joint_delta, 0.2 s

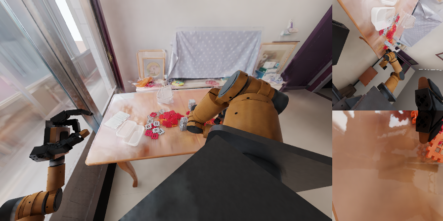R joints -68 86 79 109 78 -95 89, 292 -764 21, 25 -1 -97, -4 100 -2, 56, tips -95 -72 151, -111 -134 153, -84 -148 149, -38 -91 42, -19 -109 35. L joints -90 -102 -95 94 21 41 89, 523 41 328, -39 -92 2, 92 -39 10, 69, tips -93 70 152, -117 143 154, -92 160 151, -37 91 42, -18 109 35. Torso joints 470. Base. Head -38 42. Camera 79 -39 679, 59 -46 -66, -61 -79 0

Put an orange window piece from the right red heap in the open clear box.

R503499497519500499515499t499501501r500500500l500500500 L500500500500500500500499t500500500i500500500m500500500r500500500l500500500 B500500500
